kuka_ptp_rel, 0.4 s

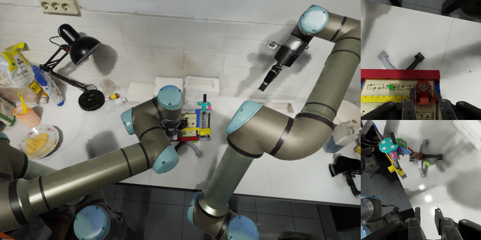R joints 61 -62 43 -39 -81 94, 535 -360 399, -38 39 -84, 71 -46 -54, 24. L joints 32 -103 113 -106 -79 -64, 376 17 266, 21 3 -98, -13 99 1, 27. Camera -96 -38 1053, 56 2 -83, 6 -100 2

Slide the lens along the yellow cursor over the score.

R: GRIP(23.5)
L: PTP_REL {A1 -0.04, A2 0.09, A3 -0.10, A4 0.00, A5 0.00, A6 -0.05}
L: GRIP(0.4)
